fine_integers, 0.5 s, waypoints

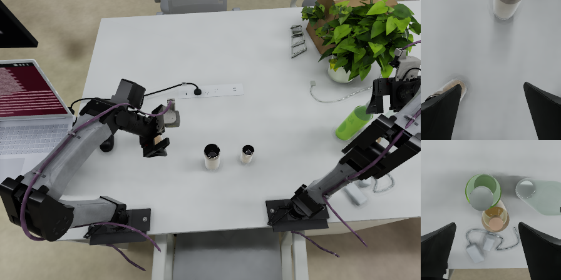R 255 -577 229, 51 -1 -86, 0 -100 1, 87. L 214 132 175, 6 -63 -77, -99 -11 1, 86. Camera -149 -9 853, 47 -1 -88, -6 -100 -2
25459,-57683,22907,30185,120,8224,8700,21403,13228,17482,19390,-17202,6779,8622

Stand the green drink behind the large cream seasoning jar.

28302,-57326,18999,30519,-54,7881,8700,21403,13272,17463,19324,-17162,6727,8700
